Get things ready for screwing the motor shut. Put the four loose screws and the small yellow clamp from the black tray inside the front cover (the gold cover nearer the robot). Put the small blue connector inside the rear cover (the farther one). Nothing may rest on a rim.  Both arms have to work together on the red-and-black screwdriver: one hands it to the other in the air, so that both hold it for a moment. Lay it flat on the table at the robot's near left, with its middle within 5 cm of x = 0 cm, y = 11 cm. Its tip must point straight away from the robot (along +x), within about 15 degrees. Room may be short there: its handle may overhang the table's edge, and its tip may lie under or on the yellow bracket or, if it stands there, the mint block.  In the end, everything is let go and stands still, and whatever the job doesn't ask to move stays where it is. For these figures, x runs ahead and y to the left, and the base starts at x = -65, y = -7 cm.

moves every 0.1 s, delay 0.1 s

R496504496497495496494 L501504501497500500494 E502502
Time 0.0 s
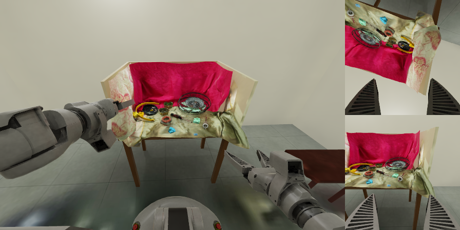C533 R573599337499533594600500501119e556560173 L450561365498535594405530487119e381521237 E500533

R493507493494490493494 L502509502494501501494
R493506493494490493500 L501508502494501501500
R491506494495490494494 L501508502494501501493
R490507492494488493494 L501510502493501501492
R491505494495491494500 L501508502494501501500
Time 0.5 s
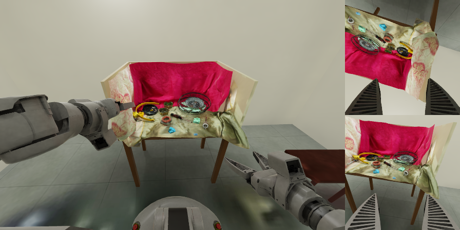C533 R570602333489542590598490517108e563562173 L450565365499544590405528486107e381519240 E500533

R490505494495491493494 L501508502494501501493
R491506492493488492494 L502509503493501502493
R493505494494490493500e532510510 L502507503495501502500
R491504495495490494494e534508511 L502508502495501501493
R491506493494488492494 L502511501493501501493
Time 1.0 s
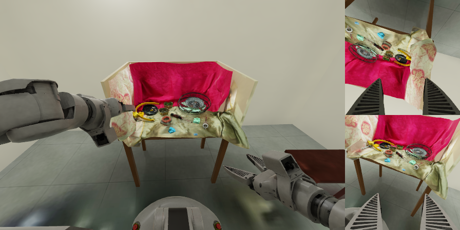C533 R567606329479555581591481536097e580566178 L451570366500554584404525484093e382516245 E500533

R491505494495490493500 L501508502494501501500
R490505494495490493494 L502507503494501501493
R491507492494488492494 L501509502493501501493
R492507492494490492500 L501503504495501501500
R491506493494490493494e548492531 L501491510497500502493
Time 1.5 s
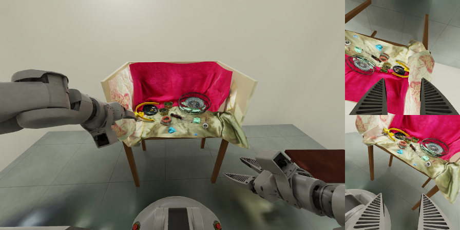C533 R563609326473565571581475554086e602566188 L452580365501566575404522483081e383516250 E500533

R491509491494488491494e542497538 L502488512497500502493
R493507493495490493500 L502486512e500505522
R493506493494490493494 L503487512497502502493e500502524
R493507493493488491494 L503489512496502502492e500501527
R495504497496490492500e531489542 L502487512497502501500e500499522
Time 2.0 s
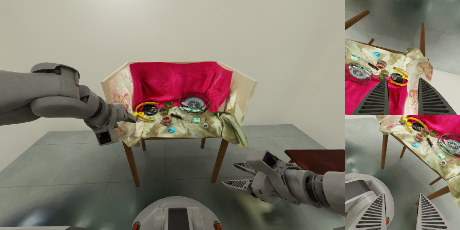C533 R558613321470577557565473571073e619564205 L453584365500573568403518481065e383519258 E500533

R496504497496490492494e530482542 L503487513497501501493e501492522
R494508492494488492494 L502486514498501501493
R497505496496491492500 L501485513499501501500
R495505495495491492494e518482549 L500485513499501501493
R494506496494489491494e520471557 L501493510496501501493
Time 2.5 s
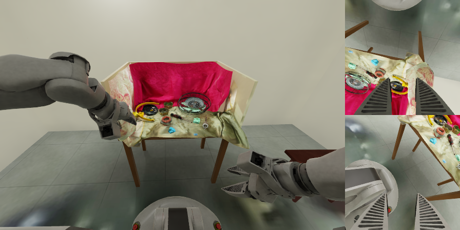C533 R554617316470585543549475584064e631557228 L454587366501580560403514482054e383515267 E500533

R499503501497490492500 L502491510
R498504499496490492494 L502486513499500501493
R493507493494488492494 L502495509496500501493
R496502500497490492500e504459540 L502487514498500501500
R495504497496490493494e501480532 L503486514499501501493
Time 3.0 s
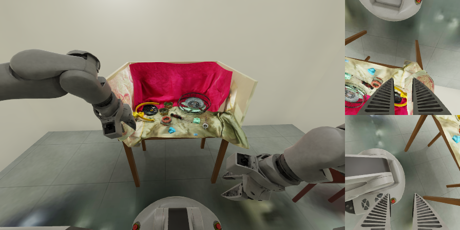C533 R552619314476592531529477593054e636545249 L454590368500586551402511481042e385510275 E500533

R495508492495488495494 L503496508496502501493
R496498505498492494500 L502499504497501500500
R497493510501495496500e497500545 L502499504498501500500
R498490516503498494500e498492546 L502502501
R497491514502494496494e497488546 L502505500497501500493
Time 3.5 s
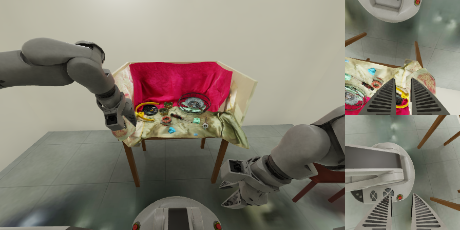C533 R550625307477596518517486597047e636542260 L455590370500588547402510482034e387506280 E500533

R497490515503496496494e496479546 L501505499497500500493
R497489516503497494500e495470548 L500503500
R497489514502495492500e488459562 L501502501498501500500
R496490512501493491500e483453568 L502505500496501500500e506490509
R498491509500491489500e480451570 L502506500495501501500e507487511
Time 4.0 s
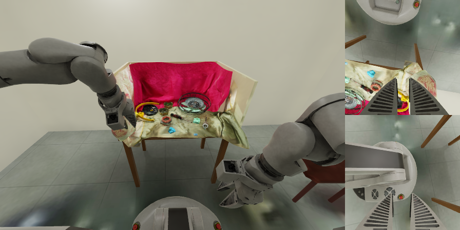C533 R547626307477596514513488598041e634540273 L455594369500591541402508482027e388505283 E500533

R504493508500489487494e477448570 L503496506498501501492
R512495507500488485494e476447565 L503500504497501500492
R516496508500489485500e476448557 L502505500496501500500
R514495512501490487500e478454546 L501505500497501500500
R505493517503493492500e482467533 L501505499497501501500e507487506
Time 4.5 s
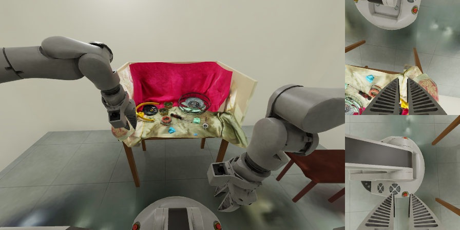C533 R547626305489599507499493600035e628530291 L456594371500593537402507483018e391501287 E500533

R497497509501495496500 L501505499497500501500e508484507
R496500502499496498500 L503493506
R497502497498496498494 L503497505499500499493
R497502498498496498494e490481512 L502502501497500499493
R498503498498496497500e487476514 L501504500497501500500e508487506
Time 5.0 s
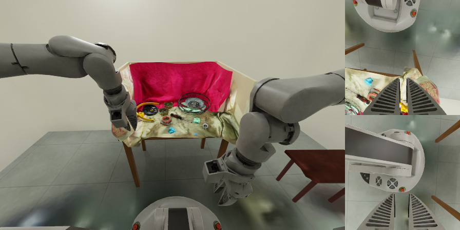C533 R547627304494600503491496600028e621522301 L456595371499594533402506483010e394497289 E500533

R495499505500496498500 L501505499497501500500e509484506
R495500501499496498500 L503496505499501500500
R496502497497496497500e484482514 L503498504499501500500
R496503498498496497500e482478514 L502503500497501501500
R495500503499496498500 L501504499e510487506
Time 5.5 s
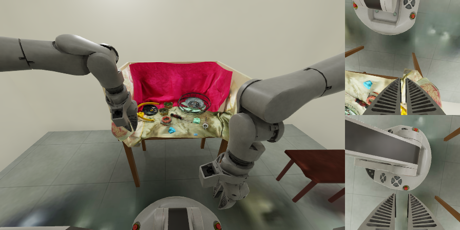C533 R545628304499600500484499599028e615515306 L456597371499596530401504484010e397493292 E500533

R497500501 L500503499e507488503
R498500501e497494502 L502494504
R498500501e498494501 L502497502
R499499502
hold
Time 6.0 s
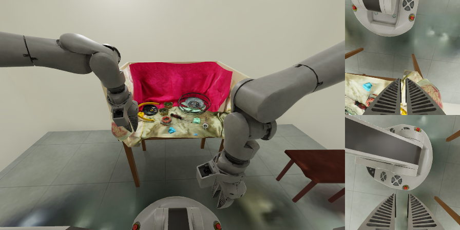C533 R544628304500600499482501598028e612511309 L456598371499596528401504484010e399490293 E500533

hold
hold
hold
hold
hold
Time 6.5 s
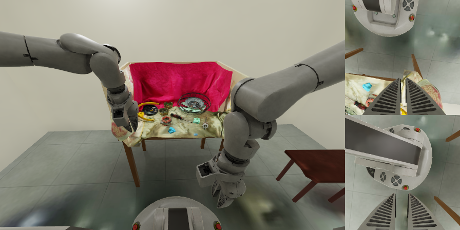C533 R544628305499600499482500598028e612510309 L456598371499596528401503484010e399490294 E500533

B505500499
B510500499
B515500499
B519500499
B522499500
B523499499
B523499499
B523499499
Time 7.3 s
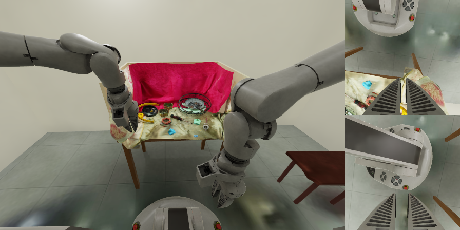C533 R540628309499600499482500598028e607511313 L451598375499596528401503483010e394490296 E500533

B523499499
B523499499
B523499499
B523499499
B523499499
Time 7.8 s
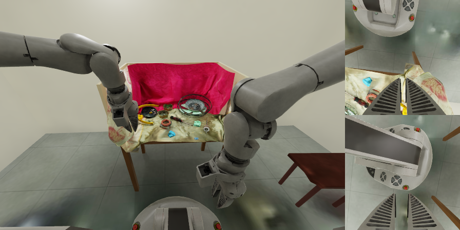C533 R538633305499600499481500598028e606516310 L450603371499596528402503483010e393495292 E500533

B523499499
B523498499
B523498499
B523498499
B523498499
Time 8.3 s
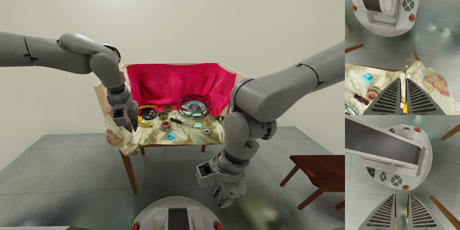C533 R540629307499600499481500598028e608511312 L451599372498596528402503483010e395491293 E500533

B523498499
B523499499
B523499499
B523499499
B522498499
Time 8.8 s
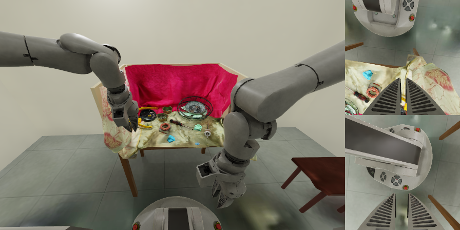C532 R541628308499600499482500598028e609510312 L453598374499596528401503483010e396490296 E500533

B522498500
B522498499
B523498499
B523499499
B523499499
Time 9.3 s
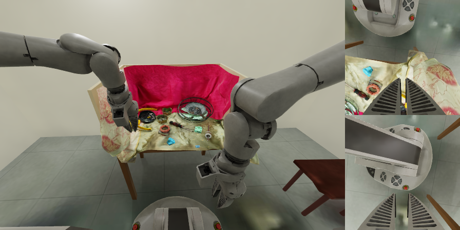C533 R540630307499600499481500598028e608513312 L451600372498596528402503482010e395492293 E500533

B523499499
B523498499
B523498499
B523498499
B523498500
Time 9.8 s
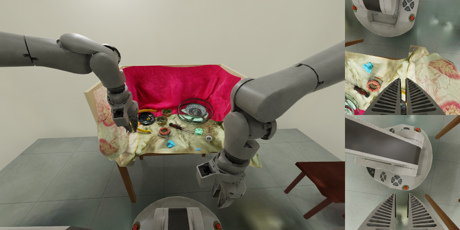C533 R539629305499600499481500598028e607511310 L451599370498596528402503483010e394491291 E500533

B523498499
B523498499
B523498499
B523499499
B523499499
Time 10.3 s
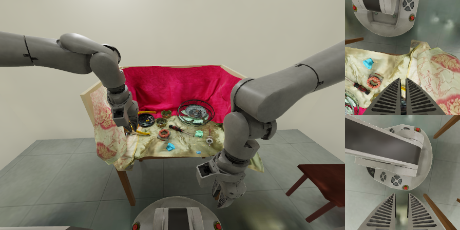C533 R541627305499600499482500598028e609510309 L453597371499596528401503484010e396489293 E500533

B523499499
B523498499
B523498499
B523498499
B523498499
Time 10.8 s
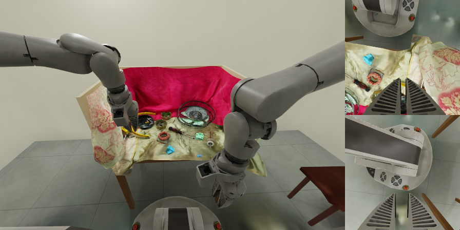C533 R540628306499600499480500598028e607511312 L450599371498596528402503482010e394491292 E500533

B523498499
B523499499
B523499499
B523499499
B523498499
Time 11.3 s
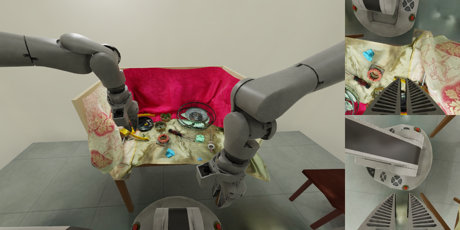C533 R541627304499600499481500598028e608510309 L452598369498596528402503483010e395490290 E500533

B523498499
B523498499
B523498499
B523498499
B523498499
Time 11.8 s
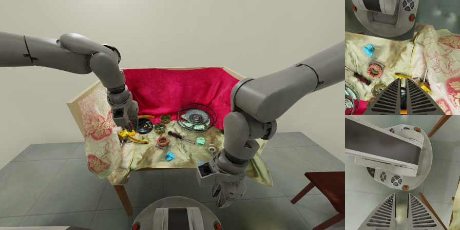C533 R538629306499600499482500598028e606512311 L450600372499596528401503483010e393492294 E500533

B523498499
B523499499
B523499499
B523499500
B523498500
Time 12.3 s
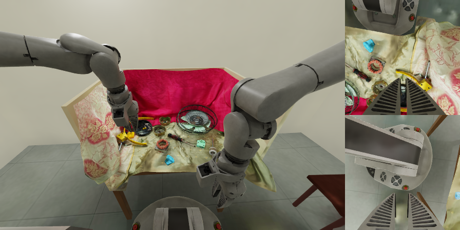C533 R542630307499600499480500598028e610512313 L452600371498596528402504481010e397492291 E500533

B523498499
B523498499
B523498499
B523498499
B523498499
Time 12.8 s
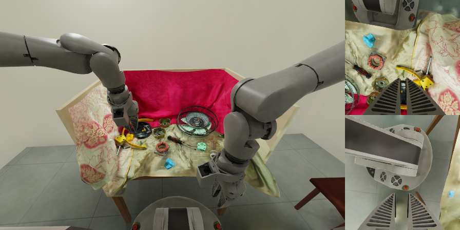C533 R543632307499600499481500598028e611515311 L454602372498596528402504483010e398494293 E500533

B523499499
B523499499
B523499499
B523498499
B523498499
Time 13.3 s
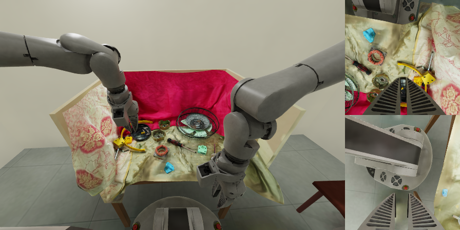C533 R541631306499600499481500598028e609514310 L453602371499596528402504483010e396494293 E500533

B523498499
B523498499
B523498499
B523498499
B523498499
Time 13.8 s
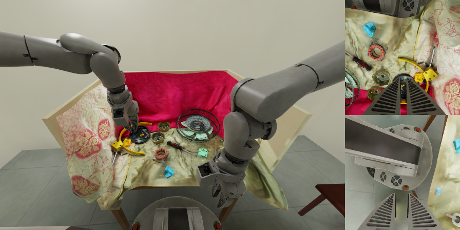C533 R538629310499600499482500598028e606512314 L450600376499596528401504483010e393492297 E500533

B523499499
B523499499
B523499499
B523498499
B523498499
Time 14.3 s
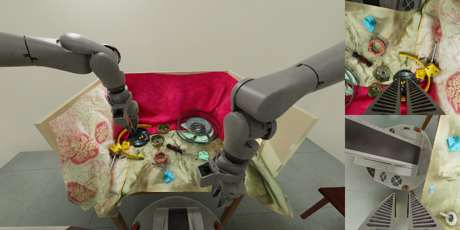C533 R539630310499600499481500598028e606513315 L450600375498596528402504482010e393492296 E500533

B523498499
B522498499
B523498499
B523498499
B523499499
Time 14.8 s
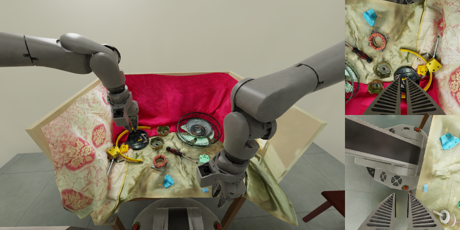C533 R541629305499600499481500598028e608511310 L451599370498596528402504482010e395491291 E500533

B523499499
B523499499
B523498499
B523498499
B523498499
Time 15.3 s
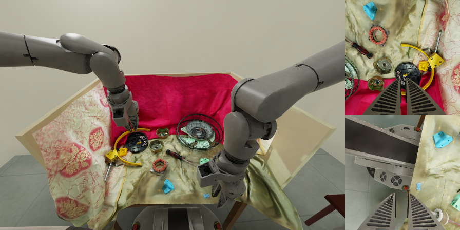C533 R541628304499600499482500598028e609511308 L453599370499596528401504484010e395491292 E500533

B523498499
B523498499
B523498499
B523499499
B523499499
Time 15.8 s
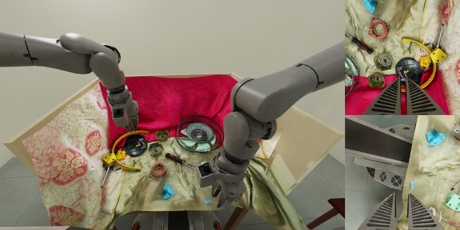C533 R545629302499600499481500598028e613511307 L456599368498596528402504483010e400491289 E500533

B523499499
B518499500
B512498500
B508498500
hold
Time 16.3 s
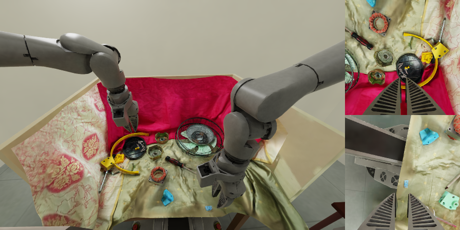C532 R541628305499600499482500598028e608511310 L452598371499596528401504483010e395490293 E500533

hold
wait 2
R495513503501505500500
R491525505501510500500
R491532503499510500500
R493530501499508500500e486508511
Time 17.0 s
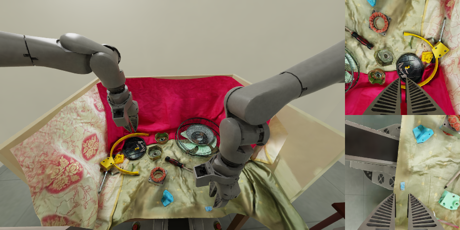C532 R538635308499600501492499600028e605514312 L452598371499596528401504483010e395490293 E500533

R495524499499505500500e488502509
R495517502
R498516502
R500515499
R500509499
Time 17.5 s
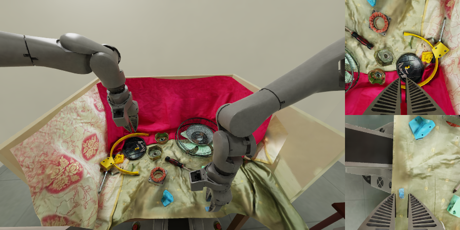C532 R537645308499600500496500600028e602518315 L452598371499596528401504483010e395490293 E500533

R500507500e496499503
R500508500e495499503
R498506502
R499506502
R500507500
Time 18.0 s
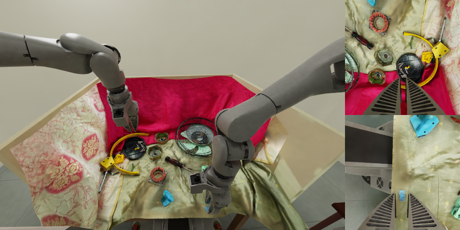C532 R537648308499600500496500600028e601519316 L452598371499596528401504483010e395490293 E500533

R500507499
R500507500
R500505500
R500503500
R499502501500500500495
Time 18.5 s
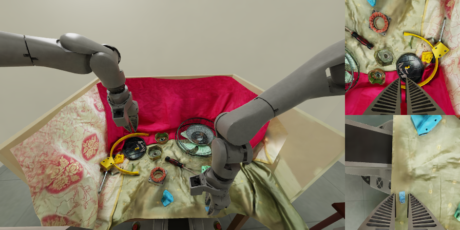C532 R537650307499600500496500600028e600520316 L452598371499596528401504483010e395490293 E500533

R499501501500500500495
R500501500500500500490
R500501499500500500490
R499500500500500500491
R499500500500500500493
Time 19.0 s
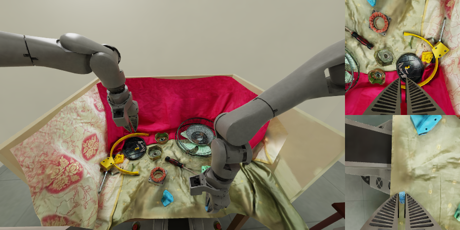C532 R537650308500600500496500600012e600520316 L452598371499596528401504483010e395490293 E500533

R500500500500500500494
R500500500500500500495
R500500500500500500495
R500500500500500500505
hold
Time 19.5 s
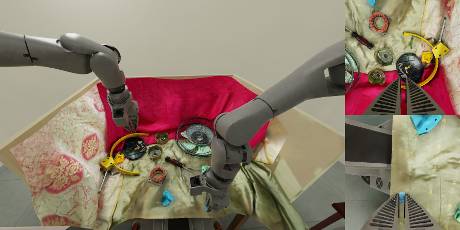C532 R537650308500600500496500600012e600520316 L452598371499596528401504483010e395490293 E500533

hold
hold
R500483500
R500467500
R494461515502501500500
R489464527503502501500
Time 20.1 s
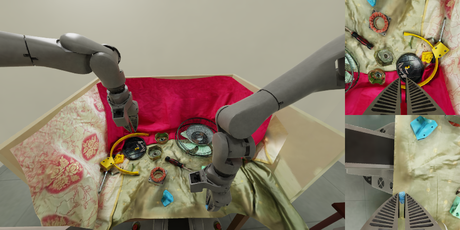C532 R535641308499600500497500600012e600515316 L452598371499596528401504483010e395490293 E500533

R486479535503502501500
R486492536503503501500
R485498536504502501500
R490499522
R488500522502501501500
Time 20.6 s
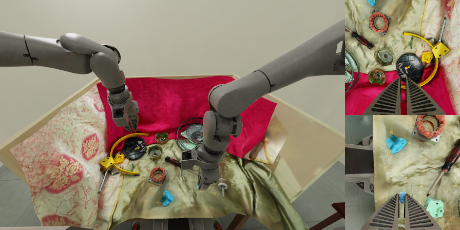C532 R528635323497600505501495600012e597510317 L452598371499596528401504483010e395490293 E500533

R484500529502502502500
R481500534503503502500
R487500522
R487500521501501502500
R484500528502502502500
